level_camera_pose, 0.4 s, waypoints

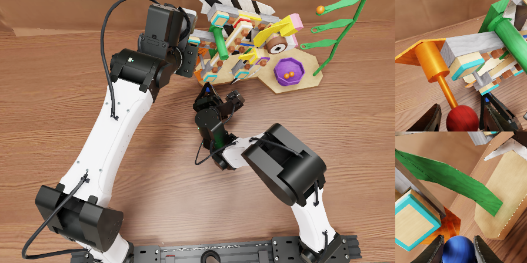R 34 796 431, -3 18 98, 51 85 -14, 25. L -37 588 417, 22 72 66, 95 0 -31, 37. Camera 888, 0 94 34, 100 0 0
R508699358497518598551585486025 L491647354522572566595500469037

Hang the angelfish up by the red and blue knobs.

R508699358497519598552584485023 L490650354520575563595500469036
